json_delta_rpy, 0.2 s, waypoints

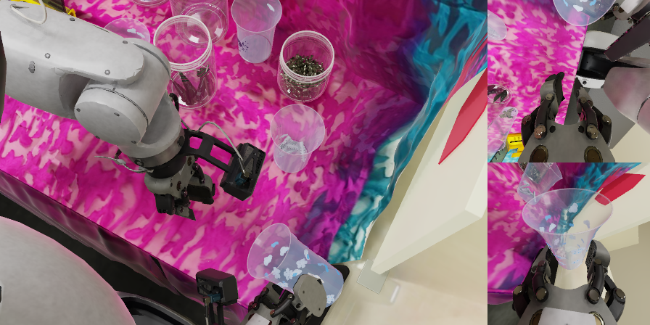R 264 -207 113, 99 -12 -12, 3 -61 79, 68. L 271 -22 169, -15 -33 -93, -96 -19 22, 16. Camera 136 -182 946, 28 15 -95, 48 -88 0

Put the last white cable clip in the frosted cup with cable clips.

{"right": {"position": {"x": 1.3, "y": 1.8, "z": 1.5}, "rotation": {"roll": -0.1, "pitch": -0.3, "yaw": 0.7}, "grip": 0.23}, "left": {"position": {"x": 6.4, "y": 62.2, "z": -11.7}, "rotation": {"roll": 4.1, "pitch": -2.4, "yaw": -4.1}, "grip": 0.18}}
